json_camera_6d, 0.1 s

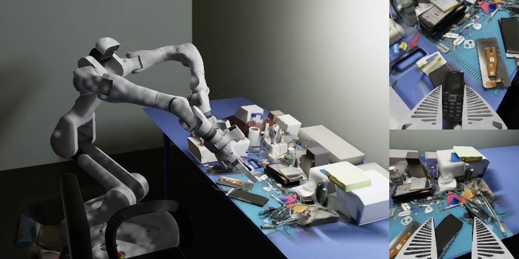R 224 177 1577, 69 65 32, 11 34 -93, 86. L 150 164 1898, 39 91 12, -45 31 -84, 46. Camera 841, 0 -94 -34
{"right": {"position": [0.224, 0.177, 1.577], "rotation": [0.715, -0.680, -0.161, 0.114, 0.340, -0.934], "gripper": 0.086}, "left": {"position": [0.150, 0.164, 1.898], "rotation": [0.799, -0.275, -0.534, -0.453, 0.307, -0.837], "gripper": 0.046}}

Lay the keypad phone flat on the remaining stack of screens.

{"right": {"position": [0.241, 0.179, 1.600], "rotation": [0.666, -0.721, -0.190, 0.106, 0.343, -0.933], "gripper": 0.078}, "left": {"position": [0.150, 0.167, 1.899], "rotation": [0.800, -0.274, -0.534, -0.454, 0.306, -0.837], "gripper": 0.039}}
